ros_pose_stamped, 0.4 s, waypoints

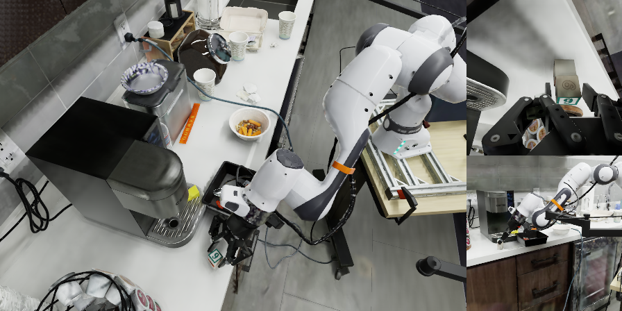R 710 461 51, 52 33 -79, -54 84 0, 48. Camera 684 716 833, -4 -60 -80, -100 7 0
pose: {position: {x: 0.7100, y: 0.4607, z: 0.0505}, orientation: {x: -0.263, y: 0.908, z: 0.093, w: 0.314}}
gripper: {position: 0.0479}

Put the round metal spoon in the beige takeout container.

pose: {position: {x: 0.6910, y: 0.4343, z: 0.1061}, orientation: {x: -0.250, y: 0.914, z: 0.090, w: 0.306}}
gripper: {position: 0.0483}
